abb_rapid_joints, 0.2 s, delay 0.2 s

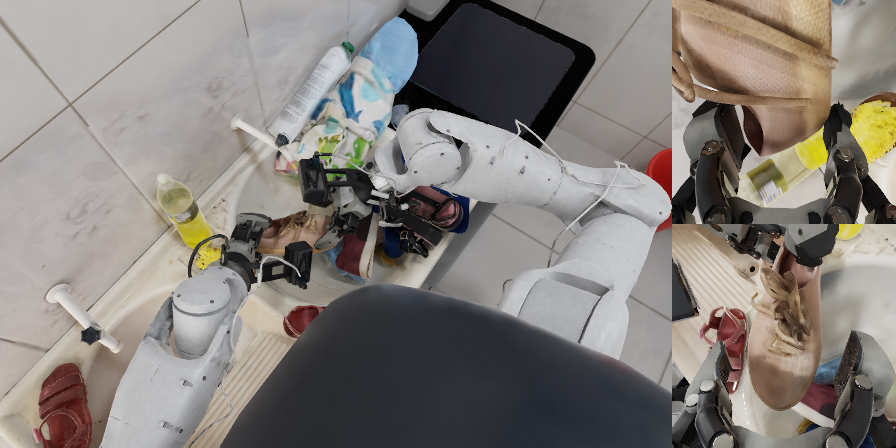R joints -108 -21 120 -124 -1 -20 56, 373 -255 175, 46 63 -63, 71 -69 -17, 93. L joints 9 -79 -6 -85 100 -37 -12, 458 -188 137, 33 -71 -63, -28 56 -78, 65. Camera 152 -14 892, 24 -34 -91, -81 -58 0
T_ROB_R: MoveAbsJ [-108.4,-20.6,119.6,-124.3,-1.2,-19.6,56.4], vmax, fine, tool0;
T_ROB_R: g_MoveTo 92.7;
T_ROB_L: MoveAbsJ [9.3,-79.5,-5.8,-85.2,100.5,-36.8,-11.5], vmax, fine, tool0;
T_ROB_L: g_MoveTo 65.1;

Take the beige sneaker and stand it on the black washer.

T_ROB_R: MoveAbsJ [-107.5,-18.9,115.7,-124.0,-2.7,-18.1,52.9], vmax, fine, tool0;
T_ROB_R: g_MoveTo 92.1;
T_ROB_L: g_MoveTo 24.1;
